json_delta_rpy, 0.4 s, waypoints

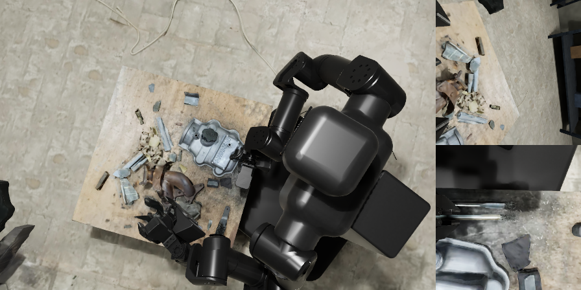R 164 42 19, -4 17 -98, 97 24 0, 6. L 356 341 273, 78 -19 -59, -25 -97 -2, 105. Camera 224 165 1472, 5 -9 -100, -86 -52 0

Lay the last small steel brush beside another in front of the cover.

{"right": {"position": {"x": 1.3, "y": 0.2, "z": 0.0}, "rotation": {"roll": -0.4, "pitch": -0.2, "yaw": -0.1}, "grip": 0.20}}
